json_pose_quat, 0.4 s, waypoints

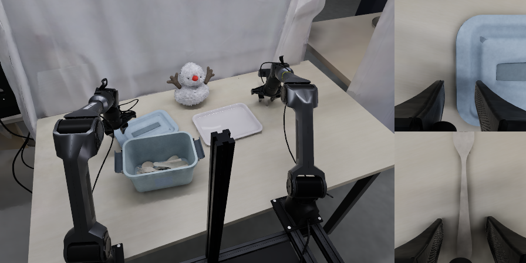R 540 -472 13, 33 -8 -94, -23 -97 1, 47. L 465 206 70, 24 4 -97, 26 -97 2, 34. Camera -323 118 838, 66 -20 -72, -29 -96 0
{"right": {"position": [0.540, -0.472, 0.013], "rotation": [0.024, 0.979, -0.111, 0.170], "gripper": 0.047}, "left": {"position": [0.465, 0.206, 0.070], "rotation": [0.004, -0.984, -0.130, -0.121], "gripper": 0.034}}

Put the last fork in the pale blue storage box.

{"right": {"position": [0.542, -0.472, 0.009], "rotation": [0.021, 0.978, -0.112, 0.177], "gripper": 0.004}, "left": {"gripper": 0.035}}
